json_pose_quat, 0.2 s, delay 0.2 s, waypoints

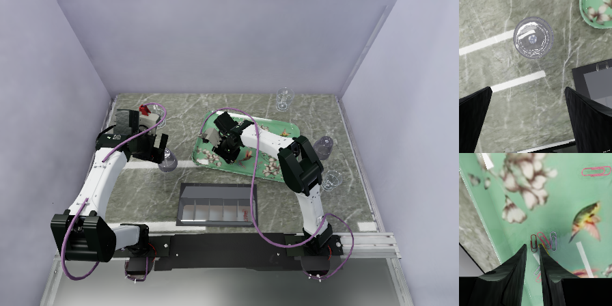R 341 -1 33, 15 35 -92, 92 -39 0, 14. L 290 276 168, 54 -16 -83, -29 -96 -1, 86. Camera -178 6 948, 52 -1 -86, -1 -100 1
{"right": {"position": [0.341, -0.001, 0.033], "rotation": [0.108, -0.819, -0.541, -0.161], "gripper": 0.014}, "left": {"position": [0.290, 0.276, 0.168], "rotation": [0.038, 0.945, -0.144, 0.293], "gripper": 0.086}}

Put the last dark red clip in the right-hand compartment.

{"right": {"position": [0.339, 0.002, 0.031], "rotation": [0.115, -0.808, -0.554, -0.163]}, "left": {"position": [0.290, 0.275, 0.168], "rotation": [0.038, 0.944, -0.143, 0.295]}}
